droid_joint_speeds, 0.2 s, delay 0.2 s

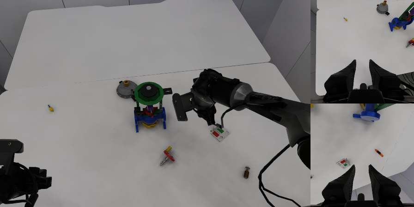R joints 30 114 -83 -27 53 -53, 416 -151 117, 37 -18 -91, 92 15 35, 35. L joints 9 52 -32 -14 44 26, 222 312 172, 51 -7 -86, -12 -99 1, 33. Camera 14 44 688, 60 -6 -80, -10 -99 0

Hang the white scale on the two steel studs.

[-0.01, 0.08, 0.11, -0.12, 0.02, -0.24, 0.64, -0.01, -0.01, 0.00, 0.01, -0.01, -0.02, 0.66]
